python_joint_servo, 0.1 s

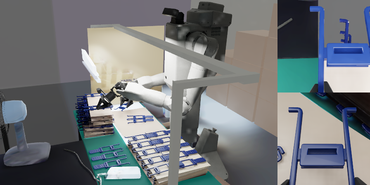R joints 31 -21 -17 105 3 -10 54, 377 -334 91, 58 56 -58, 70 -71 1, 57. L joints 13 -3 -33 -91 32 44 -47, 642 -65 221, 78 -1 -62, -1 -100 0, 5. Camera 950 1645 960, -31 -89 -34, -94 33 0
right.servo_j([0.539, -0.359, -0.295, 1.829, 0.050, -0.182, 0.940])
right.gripper.move(0.057)
left.servo_j([0.228, -0.052, -0.578, -1.593, 0.565, 0.768, -0.822])
left.gripper.move(0.005)

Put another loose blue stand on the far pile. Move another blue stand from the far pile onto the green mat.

right.servo_j([0.573, -0.345, -0.328, 1.927, 0.026, -0.238, 0.944])
right.gripper.move(0.030)
left.servo_j([0.216, -0.006, -0.565, -1.617, 0.566, 0.755, -0.790])
left.gripper.move(0.000)
